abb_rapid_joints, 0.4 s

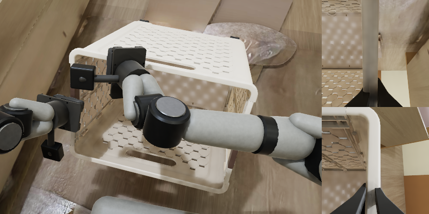R joints -57 14 -68 -129 -8 67 -12, 413 199 500, 69 59 -42, 54 -4 84, 8. L joints -92 94 -108 -123 -89 -14 -15, 350 293 373, 67 -6 -74, 9 100 0, 4. Camera 34 24 986, 49 9 -86, 18 -98 0
T_ROB_R: MoveAbsJ [-57.4,13.8,-68.4,-128.8,-8.2,67.2,-11.7], vmax, fine, tool0;
T_ROB_R: g_MoveTo 8.1;
T_ROB_L: MoveAbsJ [-92.5,93.8,-108.0,-123.1,-89.1,-14.1,-14.6], vmax, fine, tool0;
T_ROB_L: g_MoveTo 4.1;

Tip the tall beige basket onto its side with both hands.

T_ROB_R: MoveAbsJ [-53.6,8.8,-78.9,-124.7,-15.2,69.9,-0.5], vmax, fine, tool0;
T_ROB_R: g_MoveTo 0.0;
T_ROB_L: MoveAbsJ [-84.3,90.4,-113.8,-117.8,-96.8,3.2,-12.7], vmax, fine, tool0;
T_ROB_L: g_MoveTo 0.0;
